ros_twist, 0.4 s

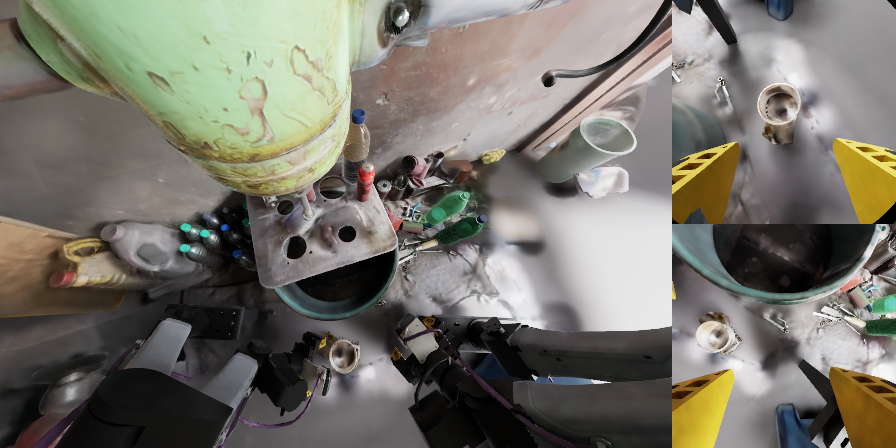R -14 -194 8, 37 21 -91, 67 -74 10, 92. L -108 54 -112, -13 -56 -82, -97 24 -1, 93. Camera 64 -13 569, 37 4 -93, 4 -100 -3

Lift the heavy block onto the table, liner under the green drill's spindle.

right_twist: {linear: {x: -0.096, y: 0.020, z: -0.069}, angular: {x: 0.11, y: -0.15, z: 0.22}}
right_gripper: {position: 0.093}
left_twist: {linear: {x: 0.013, y: -0.010, z: -0.052}, angular: {x: -0.07, y: 0.01, z: -0.08}}
left_gripper: {position: 0.093}
